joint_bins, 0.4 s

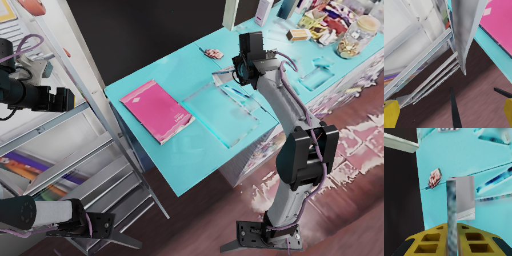R joints 16 110 102 -36 14 78, 520 -204 230, 74 -4 -67, -63 -38 -68, 6. L joints 13 77 98 -84 7 10, 274 357 300, 46 -1 -89, 2 -100 2, 94. Camera -90 -42 827, 50 1 -86, 5 -100 2

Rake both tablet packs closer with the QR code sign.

128 151 118 198 133 144 0 128 128 128 128 128 128 255
